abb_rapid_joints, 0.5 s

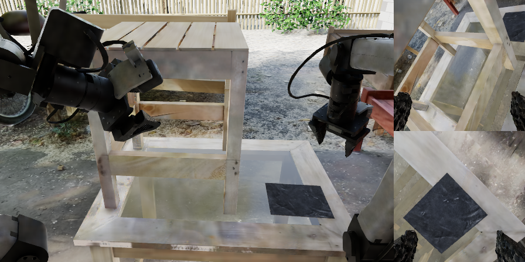R joints -1 80 72 -69 8 49, 277 -336 175, 21 -14 -97, -77 -63 -8, 71. L joints -64 46 61 -44 -19 27, 167 97 323, 66 -59 -46, -74 -40 -54, 89. Camera -367 -1 540, 89 0 -45, 0 -100 0
T_ROB_R: MoveAbsJ [-1.0,79.7,71.7,-68.9,8.1,49.0], vmax, fine, tool0;
T_ROB_R: g_MoveTo 70.6;
T_ROB_L: MoveAbsJ [-64.1,46.2,61.1,-44.1,-19.2,26.9], vmax, fine, tool0;
T_ROB_L: g_MoveTo 88.7;

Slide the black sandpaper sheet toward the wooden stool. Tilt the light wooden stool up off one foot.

T_ROB_R: MoveAbsJ [-0.1,85.4,68.1,-65.4,9.9,67.4], vmax, fine, tool0;
T_ROB_R: g_MoveTo 70.1;
T_ROB_L: MoveAbsJ [-73.0,43.6,42.5,-16.3,-31.9,42.5], vmax, fine, tool0;
T_ROB_L: g_MoveTo 89.9;
